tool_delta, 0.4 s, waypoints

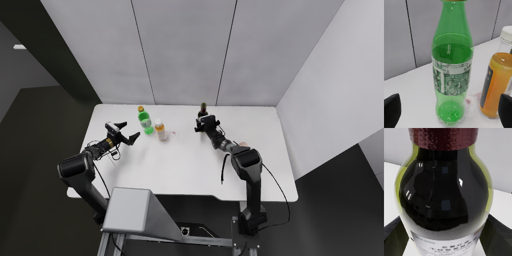R 62 965 621, -33 40 86, 94 1 35, 61. L -321 915 529, 60 29 75, 78 -2 -62, 96. Camera 1068, 0 86 51, 100 0 0

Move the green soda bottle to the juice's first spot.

R519492500501509498459 L503502482501499500502
